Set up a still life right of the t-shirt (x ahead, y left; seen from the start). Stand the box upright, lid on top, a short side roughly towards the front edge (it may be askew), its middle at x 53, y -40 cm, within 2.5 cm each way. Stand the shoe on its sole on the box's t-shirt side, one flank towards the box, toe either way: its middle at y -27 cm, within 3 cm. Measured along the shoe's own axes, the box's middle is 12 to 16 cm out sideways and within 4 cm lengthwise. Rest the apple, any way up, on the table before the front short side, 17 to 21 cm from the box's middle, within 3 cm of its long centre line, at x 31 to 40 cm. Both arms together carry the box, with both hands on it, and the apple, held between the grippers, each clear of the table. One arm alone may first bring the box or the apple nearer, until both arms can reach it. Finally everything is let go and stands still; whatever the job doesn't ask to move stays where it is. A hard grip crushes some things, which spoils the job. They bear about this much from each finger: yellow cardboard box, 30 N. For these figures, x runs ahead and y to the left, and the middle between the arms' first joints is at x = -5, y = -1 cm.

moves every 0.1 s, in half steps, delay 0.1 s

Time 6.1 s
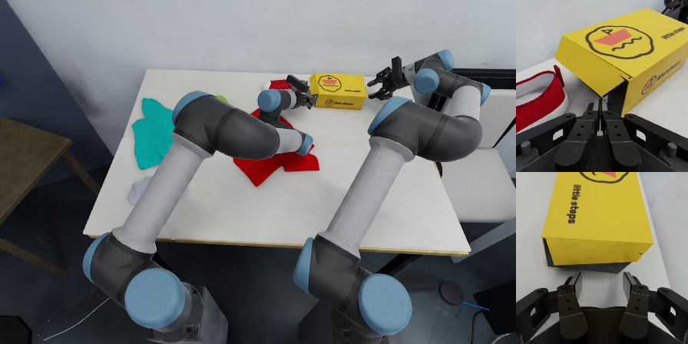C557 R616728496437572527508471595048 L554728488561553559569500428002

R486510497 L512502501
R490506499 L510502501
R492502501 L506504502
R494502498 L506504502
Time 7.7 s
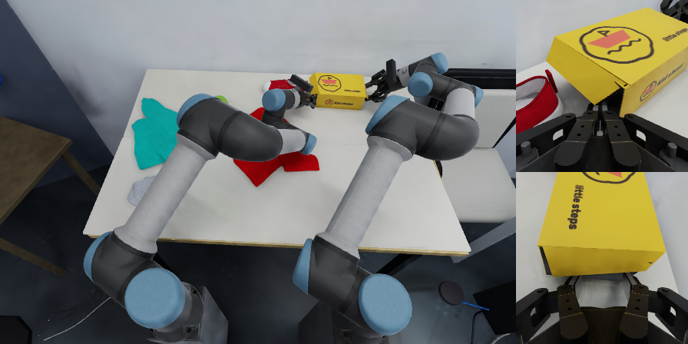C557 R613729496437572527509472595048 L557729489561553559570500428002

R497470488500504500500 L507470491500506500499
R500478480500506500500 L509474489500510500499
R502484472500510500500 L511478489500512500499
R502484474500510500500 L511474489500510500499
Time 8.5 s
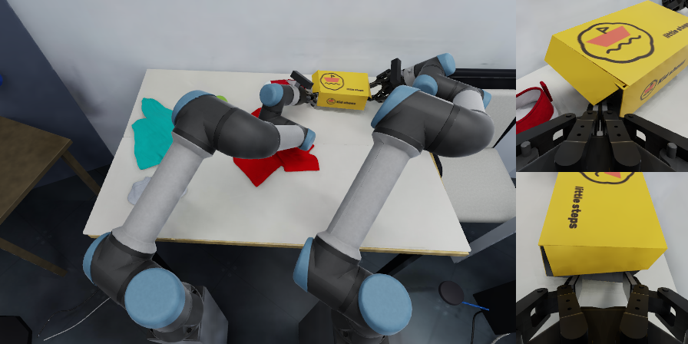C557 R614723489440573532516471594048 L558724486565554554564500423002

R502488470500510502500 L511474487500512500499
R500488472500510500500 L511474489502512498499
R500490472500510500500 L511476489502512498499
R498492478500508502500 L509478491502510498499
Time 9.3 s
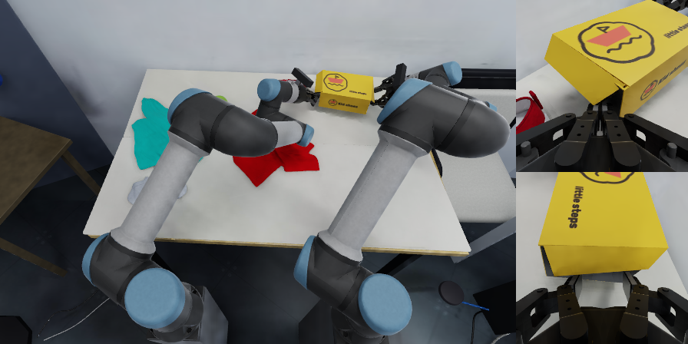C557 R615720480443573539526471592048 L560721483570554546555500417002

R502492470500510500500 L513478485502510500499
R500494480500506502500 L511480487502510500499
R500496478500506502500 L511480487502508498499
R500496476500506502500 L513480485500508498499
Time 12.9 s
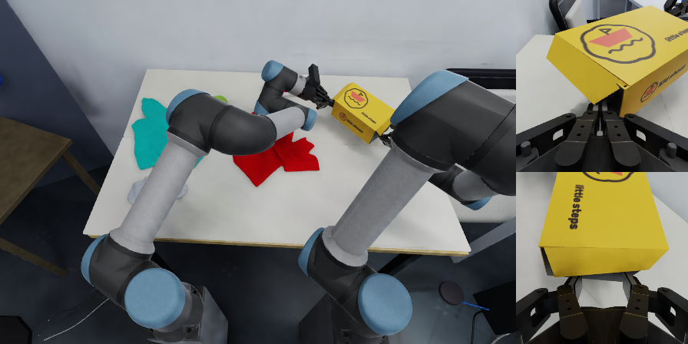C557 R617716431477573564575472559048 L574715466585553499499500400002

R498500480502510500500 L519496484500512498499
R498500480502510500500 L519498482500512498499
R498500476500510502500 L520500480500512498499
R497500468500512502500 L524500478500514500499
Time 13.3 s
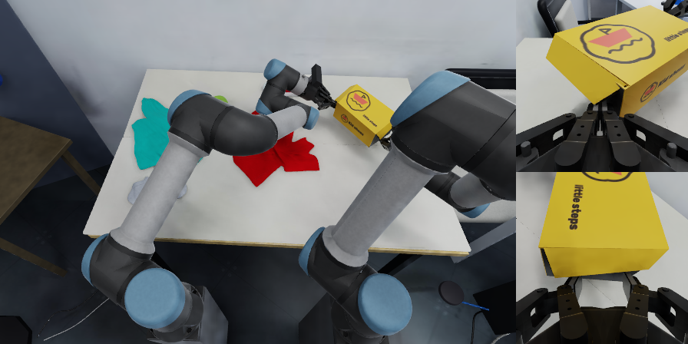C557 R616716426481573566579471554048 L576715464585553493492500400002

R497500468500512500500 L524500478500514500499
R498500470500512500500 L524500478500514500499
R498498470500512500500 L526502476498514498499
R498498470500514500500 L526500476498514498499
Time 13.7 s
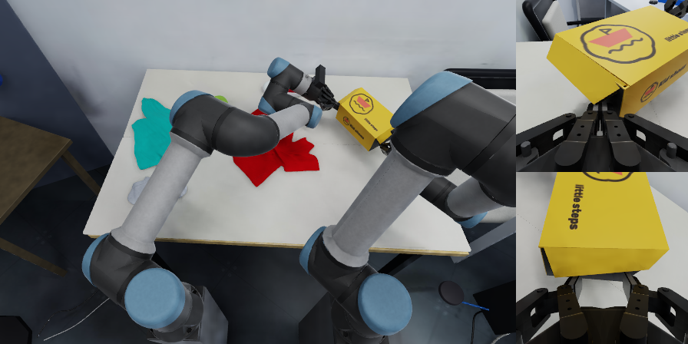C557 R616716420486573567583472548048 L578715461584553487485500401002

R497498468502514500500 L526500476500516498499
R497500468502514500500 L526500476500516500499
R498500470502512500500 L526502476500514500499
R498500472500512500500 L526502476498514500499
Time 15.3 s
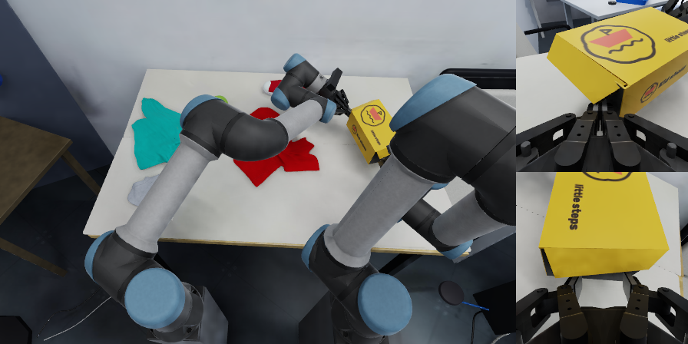C557 R614716402505573568593472524048 L589715451578553466460500408002

R497498490500504500500 L515502485500506498499
R497498490502504500500 L515500485500506498499
R500500494500504500500 L513500487
R500500494 L513500487498506500499
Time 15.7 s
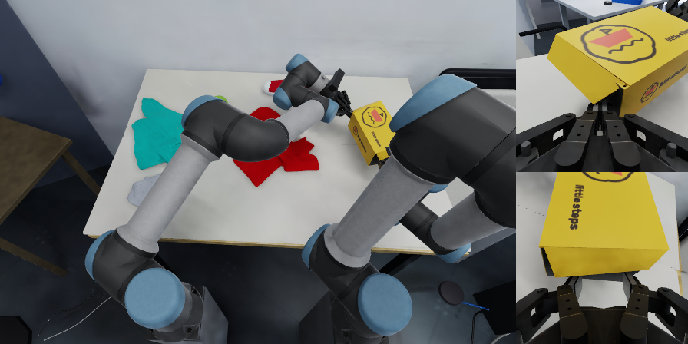C557 R614716400507573568594472521048 L590715450577553464457500410002

R500500496500504500500 L513500487
R500500494 L513500487500506500499
R500500496 L513502487
R498500496500502500500 L513500487
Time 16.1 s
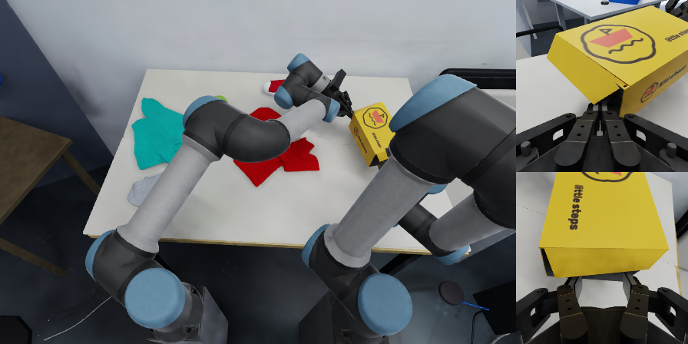C557 R614716398509573568594471519048 L591715449576553462455500411002

R498498496 L513500487498504500499
R498498496502504500500 L511500487
R500498496 L513500489498506498499
R500500498 L511500489
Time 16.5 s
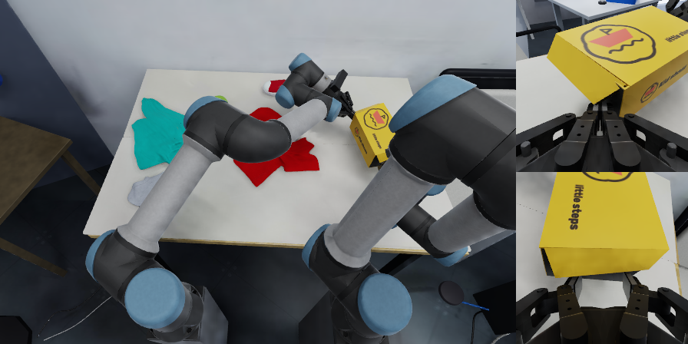C557 R613716397510573568594471517048 L592715448575553461454500411002

R500500496500502502500 L513500487
R500500496 L511500487500504500499
R500500496 L513498487
R500500498500502500500 L511496489
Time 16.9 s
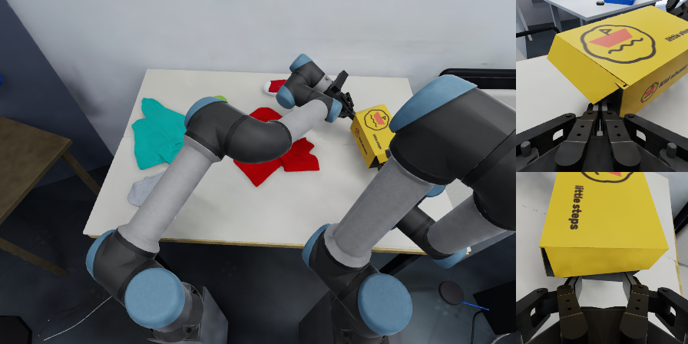C557 R613716396511573568595472516048 L592716448575553460452500412002

R500498498 L511498489500504500499
R500498498 L511498489
L509498491
L507500491
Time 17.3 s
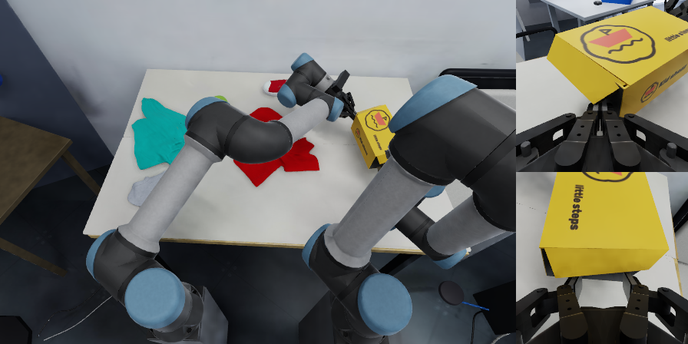C557 R613716396511573567595472515048 L593715447574553459451500413002

L507500491
L507500491
L507498493
L507498491
L507500491
L507500491
L507496493
L507498493
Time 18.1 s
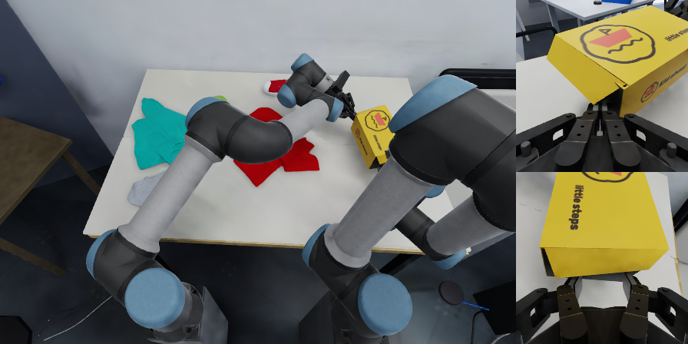C557 R613716395511573567595472515048 L593716447574553459451500413002

L507498493
R500510504 L507508493
R500520504 L507520493
R500542502 L507542493
R498554502 L507556493
R498554502 L507554491
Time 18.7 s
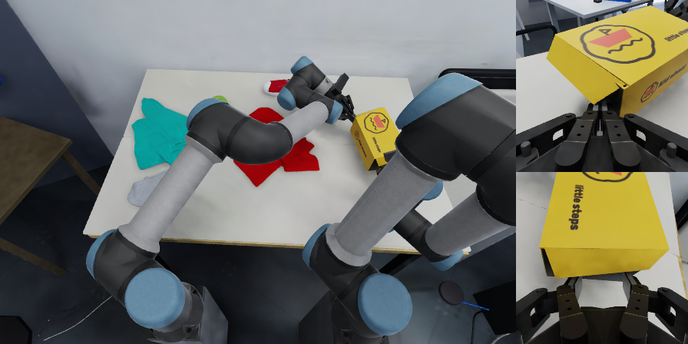C557 R613720396512573567595472515048 L593720447574553459451500413002

R500542502 L507542491
R500530504 L507532491
R500526504 L507530493
R500514504 L507518493
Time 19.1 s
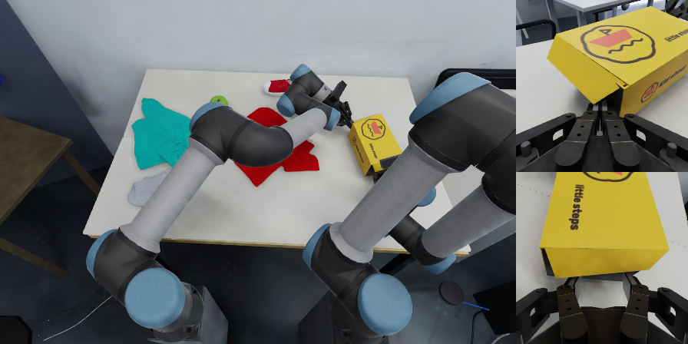C557 R613728395511573567595472515048 L593727447574553459451500413002

R500506504 L507508493
R502500504 L507502491
R502500504 L507502491
R502500504 L507502491
R500500504 L507502493
R500500504 L507502493
R500500504 L507502491
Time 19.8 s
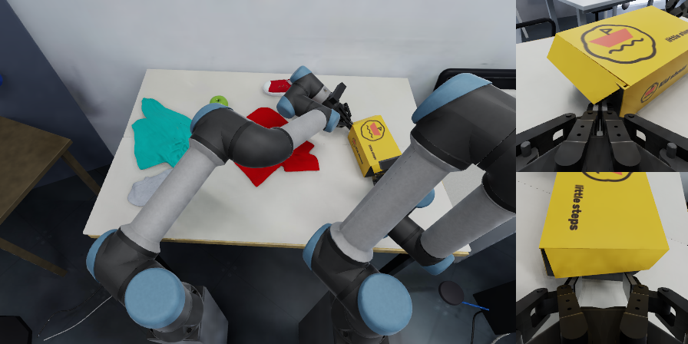C557 R613729395511573567595472515048 L593729447574553459451500413002

R500500504 L507502491
R500500504 L507502491
R500500504 L507500491
R500500504 L507502491
R505500492 L504502498
R510500481 L502500504
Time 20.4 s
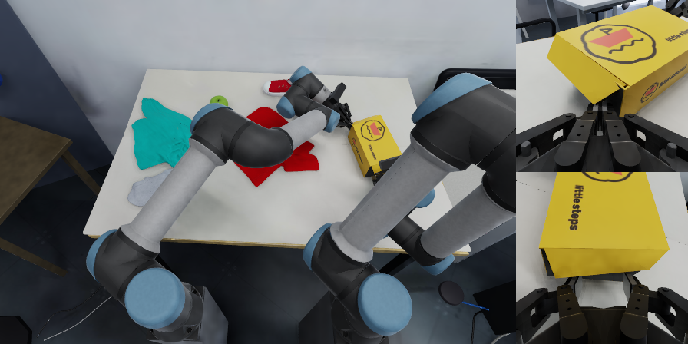C557 R613729395511573567595472515048 L593729447574553459451500413002

R511486461 L495498514
R508474451 L488496523
R502434446 L472486530
R498408450 L460478531
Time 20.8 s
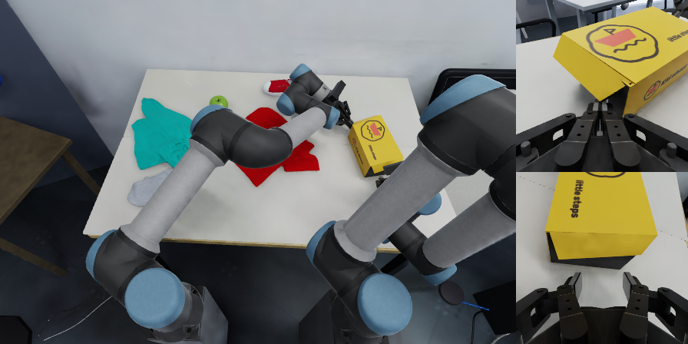C557 R614727389511573568595472515048 L592728449574553458451500413002

R484382481500498498500 L456454528
R473380510500496498500 L460432525
R447422567494480497500 L463408519
R432466602487468493500 L461400515
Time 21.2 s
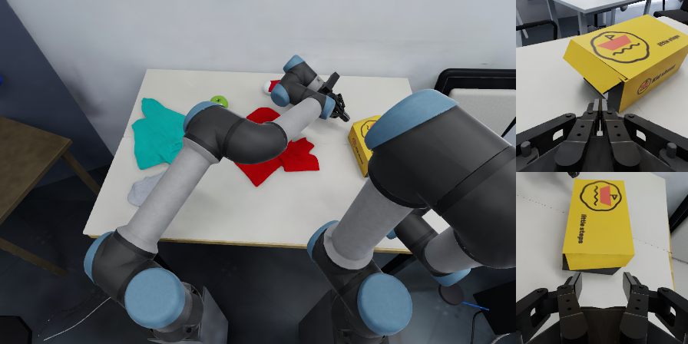C557 R610706386510573567594472517048 L585721454573553458450499413002

R420504629483462493508 L454410506500500498514
R420504631483466493508 L446428496
R420506631484466495511 L433450485500500498514
R418504631483466493500 L426460480
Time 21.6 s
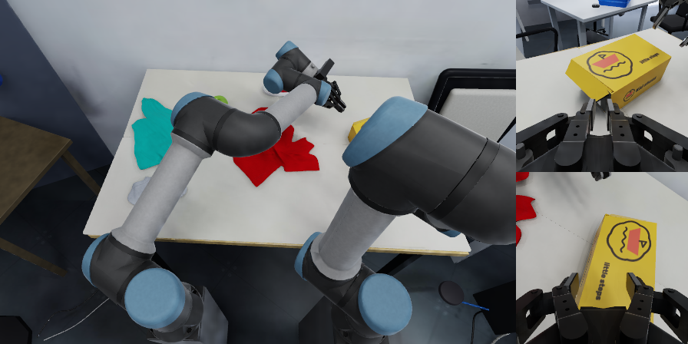C557 R596705408498579561587471540056 L577708453573552457450499413015

R420506629485466493507 L418466477502498500512
R418506631485466493500 L414468475502498500511
R420508631486464495508 L410468473502500500520
R418506631484464495500 L409468471502500498510
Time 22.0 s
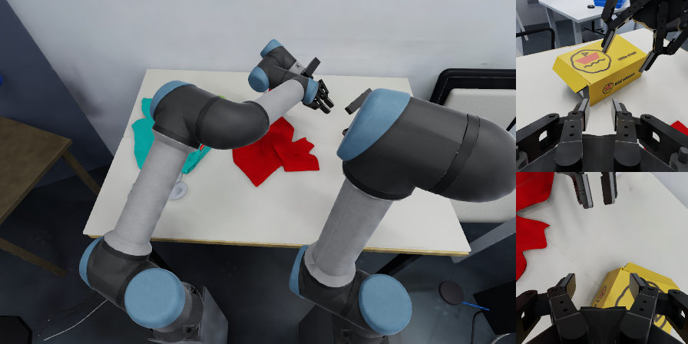C557 R581705432489585552574472561063 L563703448573553457451499413028

R420508631484464495508 L411466471502500498520
R420508631485466493500 L411468471502498498511
R420510631485466493507 L412468473502500500520
R420508629485466493500 L409470471502500500510
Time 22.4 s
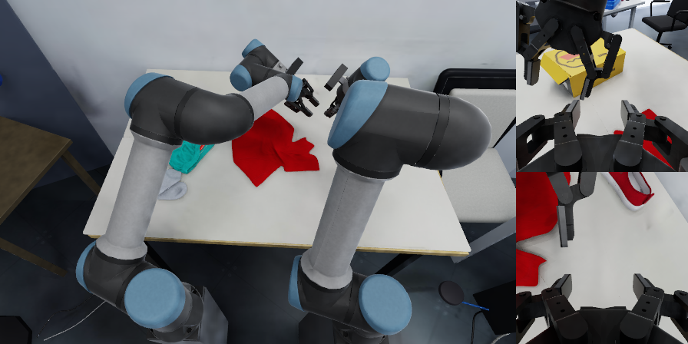C557 R566706455482590540558477578071 L547699443574552457450499413050

R420508629483466493507 L411470471502500500519
R420508629485466493500 L411470471500498500511
R420510631485466493507 L418472475500498500518
R422510629486464495500 L424474476500500500509
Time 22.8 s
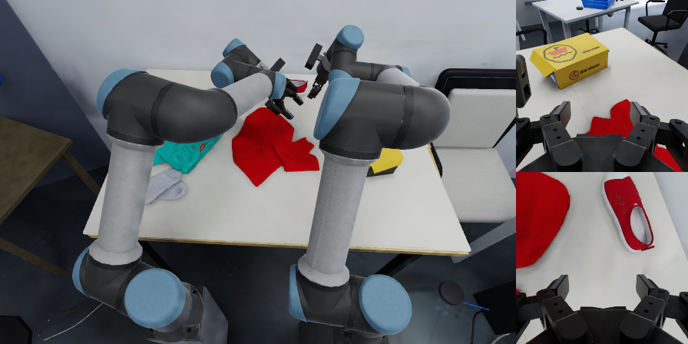C557 R551706479479594527538483591078 L532695437574553457451499413070

R433510612486470495506 L438480481502500498513
R442510595488474495500 L451482484
R459512566492482497500 L465486491502500500506
R468510553494486498500 L473486494
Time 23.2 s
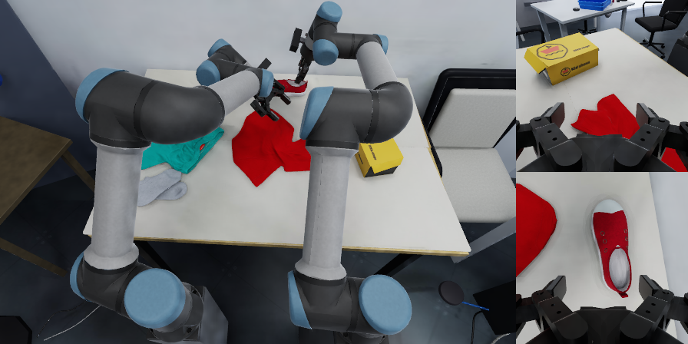C557 R540706497478596516522489597084 L523693433574552457450499413083

R486510525498494498500 L484490497
R493508513 L490492501
R502508500 L496494502
R500504502 L496492502
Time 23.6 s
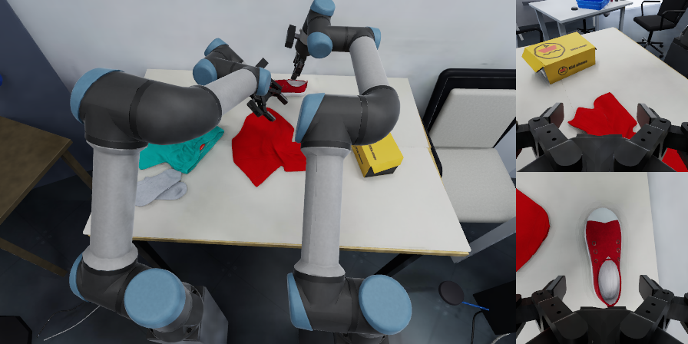C557 R536707503478597512516491598084 L520692432573553457450499413085

R500504502 L496494502
R500504502 L496494502
R502504502 L498496500
L498496500
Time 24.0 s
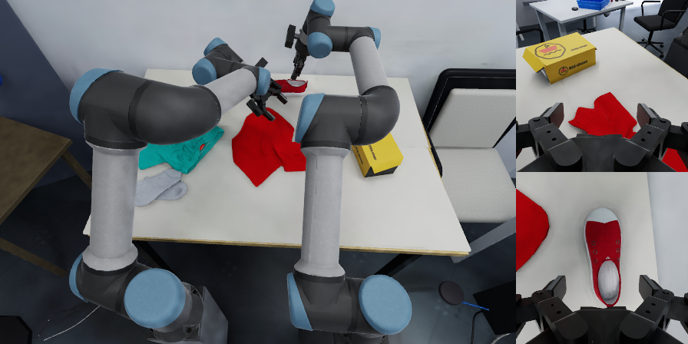C557 R536707503478597512516491598084 L519691433573553457450499413085

hold
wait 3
R498514502498498500500
R495528506498496500500
R485562513500492500500
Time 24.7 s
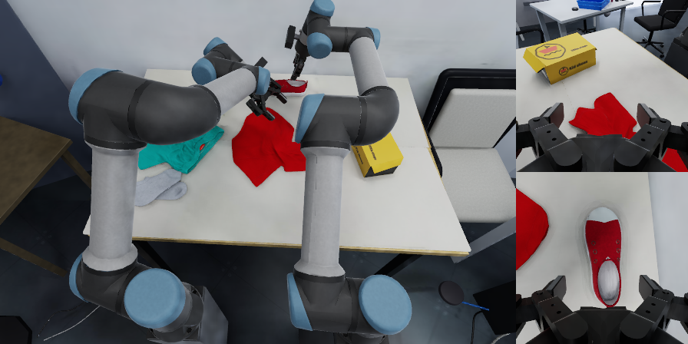C557 R536708503478597512516491598084 L519691433574553458450500413085

R477586518500490502500
R475592518500492502500
R479580514
R481566510
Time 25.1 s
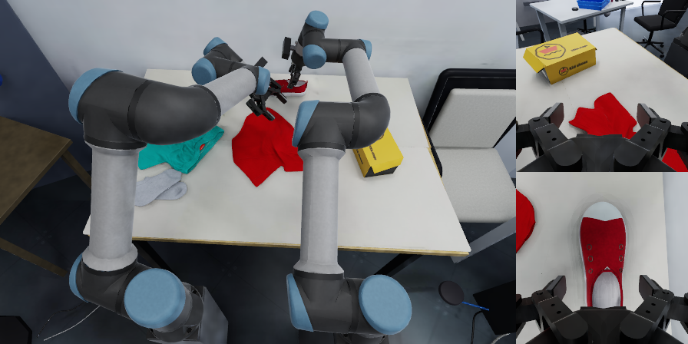C557 R533723506477597510511492599084 L519691433574553458450500413085

R481562508
R486540505502498500490
R492520503500500500490
R496502500500500500474
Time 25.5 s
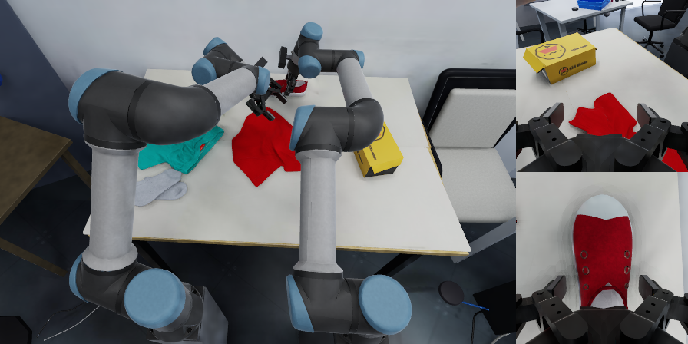C557 R530733508477597511511492599079 L519691433574553458450500413085

R496496500500500500483
R496494498500498500467
R496490500500500500480
R496482500500500500477
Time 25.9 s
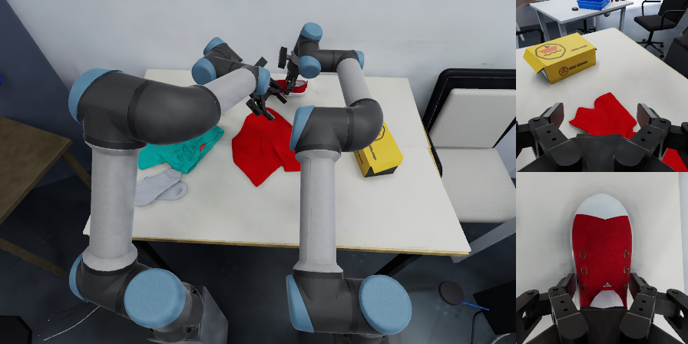C557 R530733508477597510510492599061 L519691433574553458450500413085

R496474500502500500477
R498462500
R498452500
R498464500
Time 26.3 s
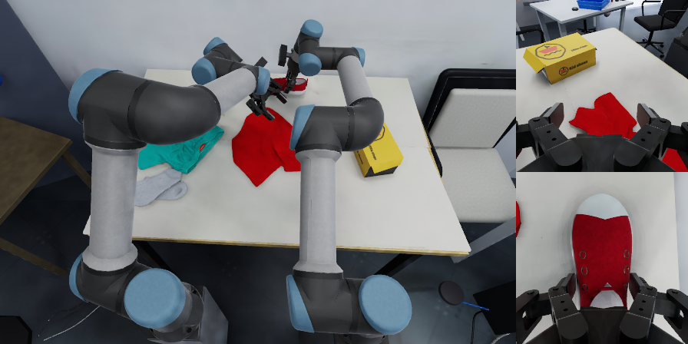C557 R530729507477597510511492599061 L519691433574553458450500413085

R498476502
R498486502
R498488502
R498490500
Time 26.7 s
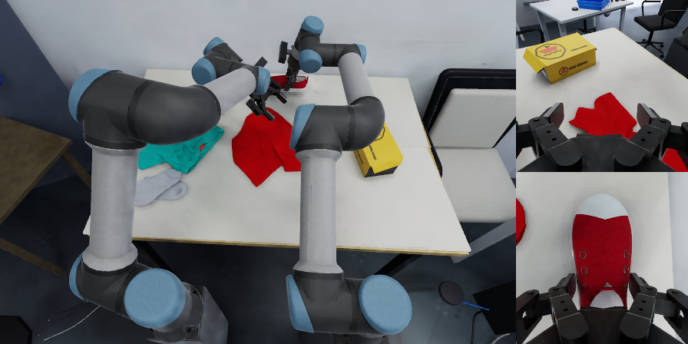C557 R530727507477597510510492599061 L519691433574553458450500413085

R498490502
R498492502
R498496500
hold
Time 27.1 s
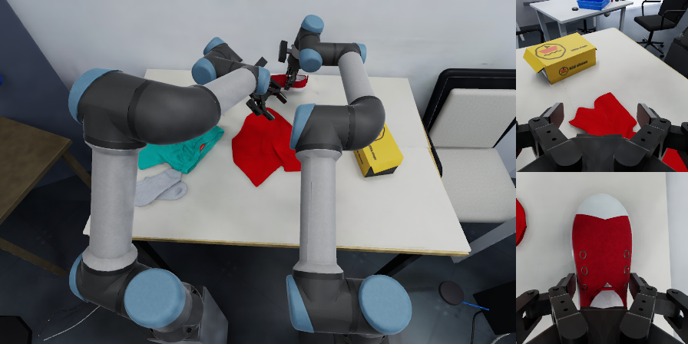C557 R530726508477597511510491599061 L519691433574553458450500413085

hold
hold
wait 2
R505496490500506500490
R510492477500510500490
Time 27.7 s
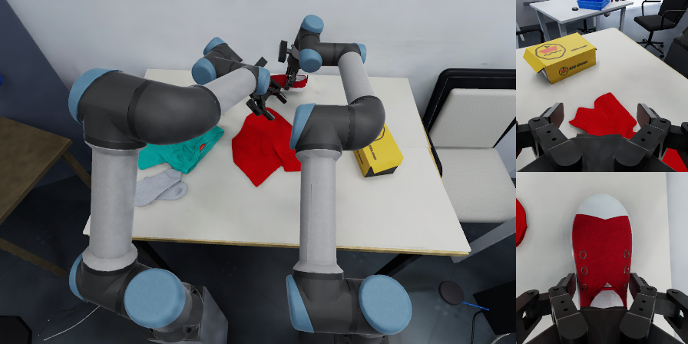C557 R530726507477597511511491599061 L519691433574553458450500413085

R527484444500522500490
R541478418500532500490
R559472387500542500490
R566472374500544500490
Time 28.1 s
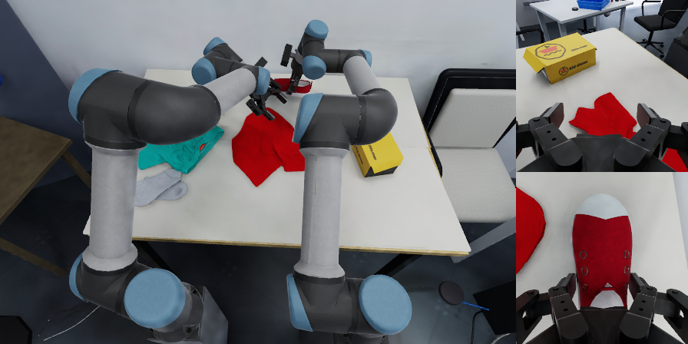C557 R534723496479597514525492596061 L519691433574553458450500413085

R566478376500550500490
R559484387500554500490
R561492383500558500490
R566496372500558500490
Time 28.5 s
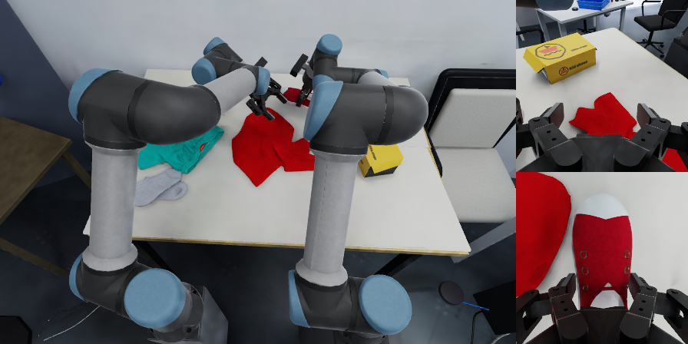C557 R545720474484597520554492584061 L519691433574553458450500413085

R571498362500558500490
R571498360500560500490
R569498360500560500490
R569500362500560500490
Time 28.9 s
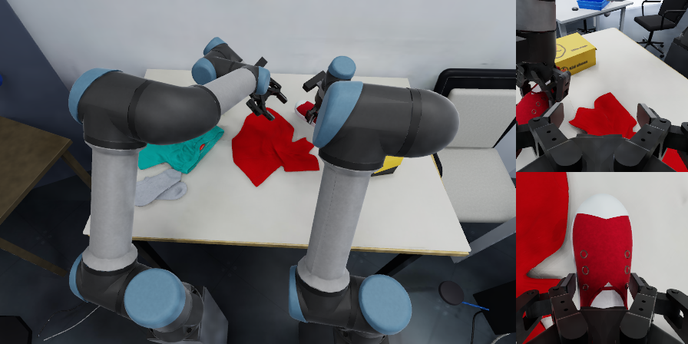C557 R557719449492597524580492559061 L519691433574553458450500413085

R560504381500558500490
R554508395500560500490
R547528408500544500490
R547546408500528500490
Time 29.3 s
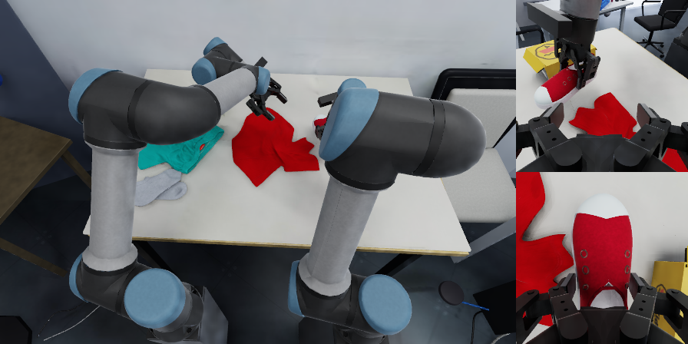C557 R567720428501597525596492526061 L519691433574553458450500413085

R535556433500514500490
R523552458500514500490
R511540483500508500490
R507534489
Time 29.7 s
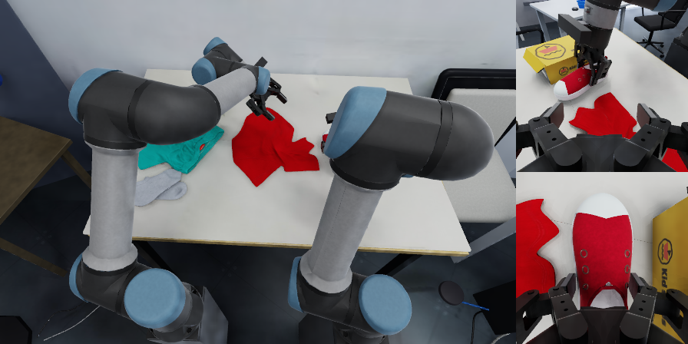C557 R572727417504597526598491516061 L519691433574553458450500413085

R506520496
R504514496
R504506496
R502506496
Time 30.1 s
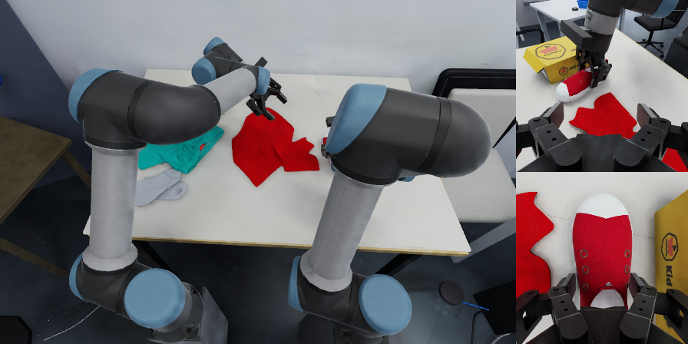C557 R572731416505597526598491515061 L519691433574553458450500413085

R502506496
R502506496
R502504498
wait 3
R500500500500500500519 L490502505500498500500
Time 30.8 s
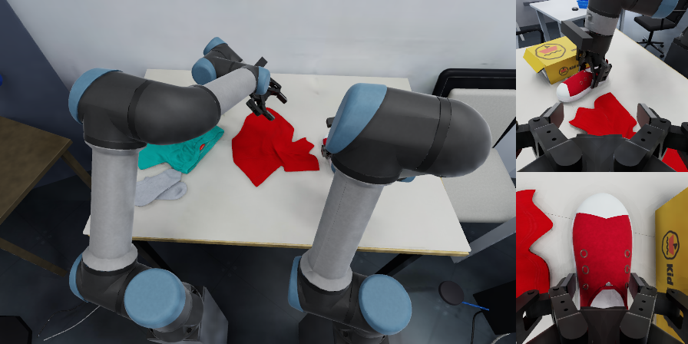C557 R572732416505597525598491515061 L519691433574553458450500413085

R500500500500500500519 L483504509500496500500
R500500500500500500519 L471506516500494502500
R500500500500500500513 L465508517498494502500
R500490500 L446512527498490504491
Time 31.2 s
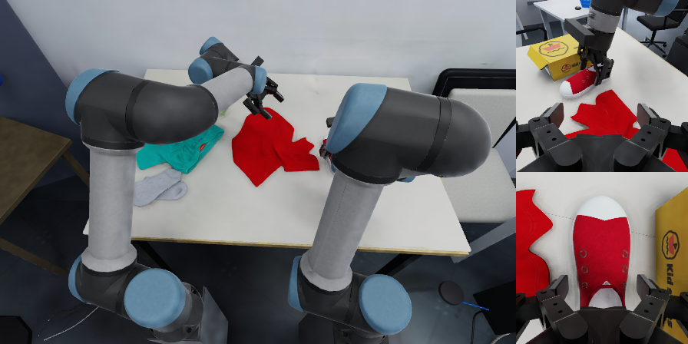C557 R572732416505597525598491515079 L516691435574553460452500412085

R498480500 L433516534498488504491
R496442500 L417520543498484506486
R492412501 L411522545498484506494
R475378512 L408524548499484508489
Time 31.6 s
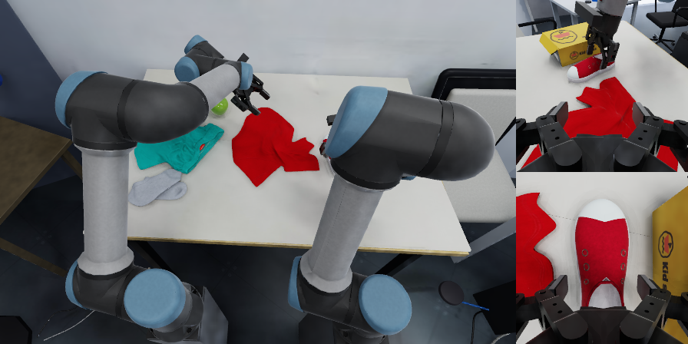C557 R572729415504597525599492515080 L505692440576555465458499409075

R460370523 L408524548498484506494
R428404550505474508491 L406526548498482506489
R409450568509450515491 L406526548498482506494
R383486588514432521484 L406526548499484508489
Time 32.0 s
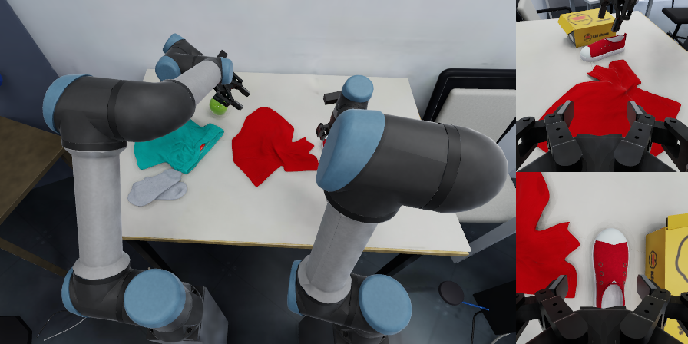C557 R564708421500597526597494523076 L486695450577558474470497405060

R373490595514434519492 L406524550498484506493
R364494598514436519485 L406526548497482506488
R364494598512436519492 L406526548497482506494
R364494598512434521484 L406526548497482508488
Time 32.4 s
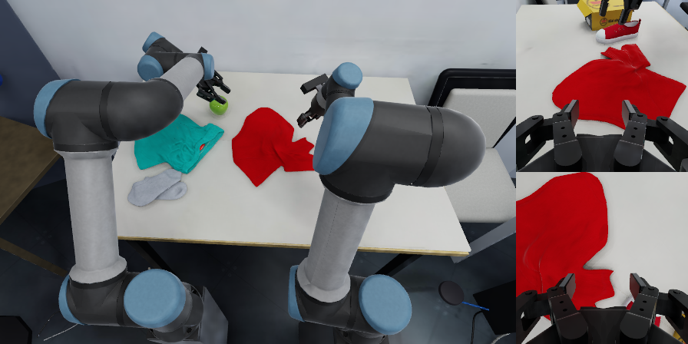C557 R541706438476593529580502560060 L469698459577561482480496402048

R364492598512434519492 L406526548498484506494
R363494596512436519484 L406526548498484506488
R363494596512436519492 L406526548498484506494
R365496595512436521484 L413526543498484506489
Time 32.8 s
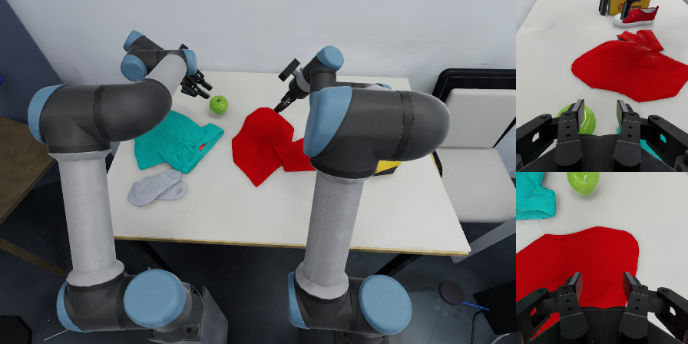C557 R517705455454586521549505587044 L451701468576565490491496400036

R365494595512436521492 L419524539496484504495
R379494584512442519487 L438522529498488504493
R390494575509448515494 L452520524498492504500
R422498551507464511493 L467518517498494502500
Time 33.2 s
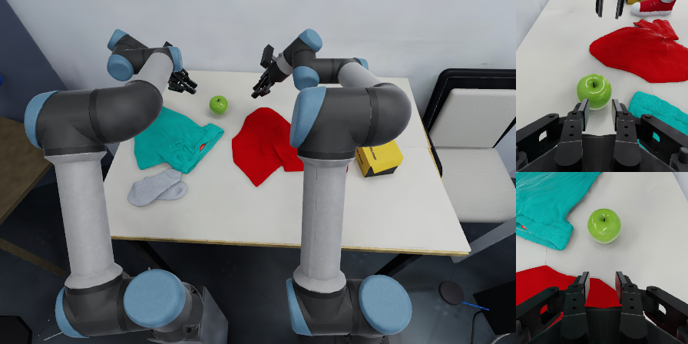C557 R494704472438578505512503599029 L438703475574567497500496400027

R445498537505474508500 L471516514
R475498512502488504500 L484514505
R484498505502494502500 L494512502
R494498498 L500512498
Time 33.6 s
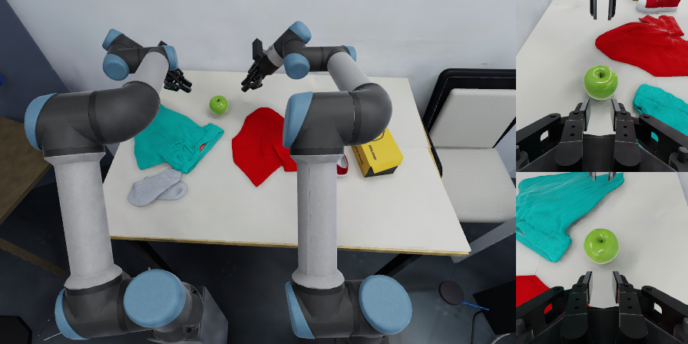C557 R486704478434575498497500600025 L433704477574567499502495400025

R494496500 L500510498
R494496498 L502512498
R494498498 L502510498
R496498498 L502508500
